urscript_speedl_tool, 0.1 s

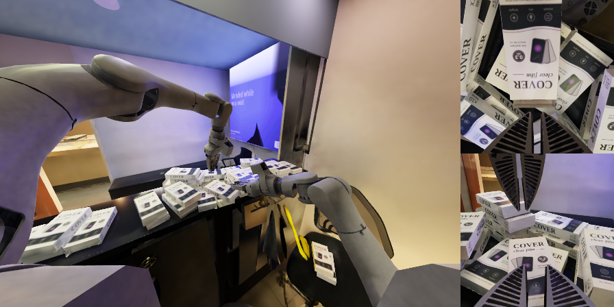R 19 350 570, -65 38 66, 71 0 71, 22. L -106 306 655, -21 95 24, -61 7 -79, 9. Base. Camera 481, 0 31 95, 100 1 0

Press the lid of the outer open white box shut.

speedl(in_tool([0.000, 0.000, 0.000, 0.00, 0.00, 0.00]), a=5) # right
rq_move(210) # right
speedl(in_tool([0.000, 0.000, 0.000, 0.00, 0.00, 0.00]), a=5) # left
rq_move(235) # left
set_base([0.014, 0.001, 0.00])
